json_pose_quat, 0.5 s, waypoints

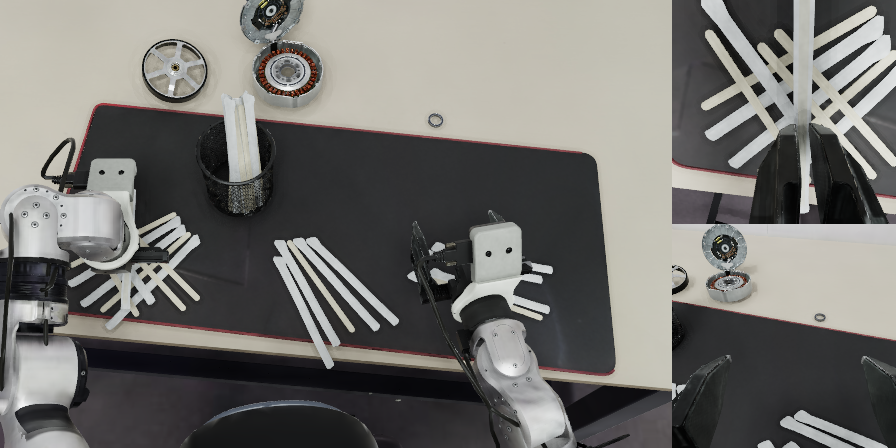R 319 -204 129, 98 8 -19, 8 -100 0, 82. L 345 162 48, 22 -1 -98, -6 -100 0, 7. Camera 0 1 861, 41 -9 -91, -10 -99 6
{"right": {"position": [0.319, -0.204, 0.129], "rotation": [0.025, -0.770, -0.034, -0.636], "gripper": 0.082}, "left": {"position": [0.345, 0.162, 0.048], "rotation": [0.004, 0.993, -0.028, 0.112], "gripper": 0.007}}

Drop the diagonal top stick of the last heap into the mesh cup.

{"left": {"position": [0.372, 0.123, 0.120], "rotation": [0.086, 0.904, -0.068, 0.413], "gripper": 0.003}}
